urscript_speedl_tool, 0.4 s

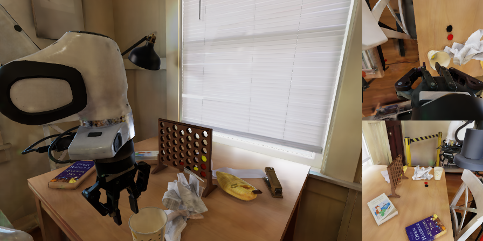R -114 290 361, 8 99 7, 69 -10 71, 37. Camera 446, 0 24 97, 100 -1 0

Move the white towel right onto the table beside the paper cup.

speedl(in_tool([0.001, -0.005, 0.023, 0.00, 0.00, 0.00]), a=5)
rq_move(147)
